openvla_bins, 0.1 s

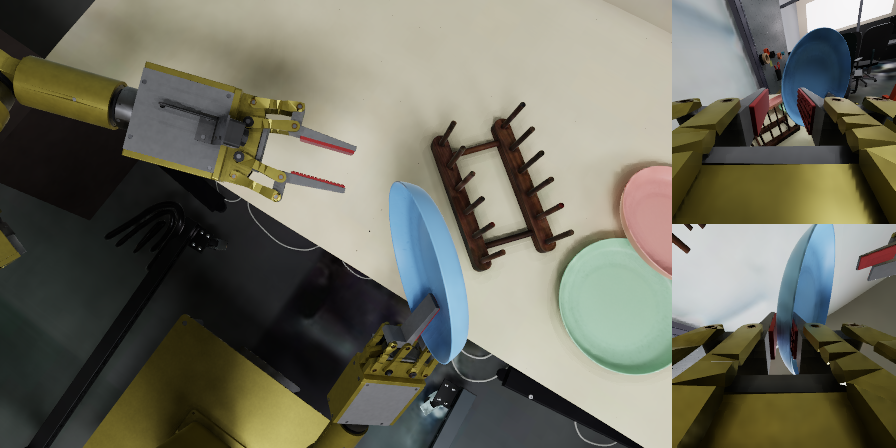R 113 100 547, 41 -77 -50, -89 -21 -40, 12. L -1 -59 488, 96 26 9, -26 96 2, 32. Camera 717, 0 -20 -98

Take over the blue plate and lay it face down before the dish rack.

130 129 126 124 145 132 0 114 121 127 128 128 128 103
